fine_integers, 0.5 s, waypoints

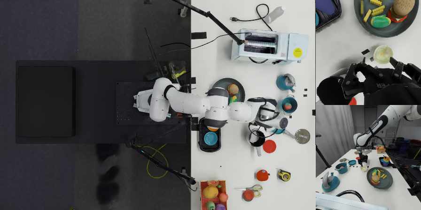R 655 -92 60, -19 15 -97, 48 88 4, 88. Camera -50 -53 1992, 2 1 -100, 100 -1 2
65498,-9191,5966,-7157,-28244,-1429,8820

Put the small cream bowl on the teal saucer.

68399,-8162,5134,-10434,-28162,-691,8795
